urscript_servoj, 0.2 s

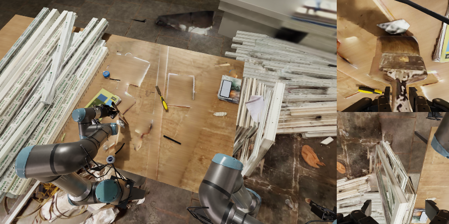R joints -16 -125 103 -59 -63 -108, 197 -595 522, 48 1 -88, -1 100 0, 88. L joints 111 -76 130 -174 -118 41, 498 545 210, 57 -28 -77, 46 89 1, 35. Camera 60 33 1358, 41 11 -90, 27 -96 0
servoj([-0.2734, -2.1827, 1.7930, -1.0289, -1.0913, -1.8919]) # right
rq_move(0) # right
servoj([1.9340, -1.3190, 2.2751, -3.0426, -2.0598, 0.7097]) # left
rq_move(155) # left

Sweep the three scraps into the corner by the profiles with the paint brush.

servoj([1.9907, -1.3382, 2.2882, -2.9909, -2.1090, 0.7997]) # left
rq_move(255) # left
